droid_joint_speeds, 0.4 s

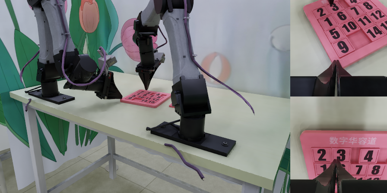R joints 53 119 91 -52 11 43, 255 12 38, 26 2 -97, 15 -99 2, 0. L joints -97 94 20 27 -71 -44, 121 46 27, 91 -34 -24, -35 -93 -3, 0. Camera -529 -539 295, 78 55 -30, 58 -81 0

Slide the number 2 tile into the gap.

[0.03, 0.20, 0.00, 0.05, -0.02, 0.06, 1.00, 0.00, 0.00, 0.00, 0.00, 0.00, 0.00, 1.00]
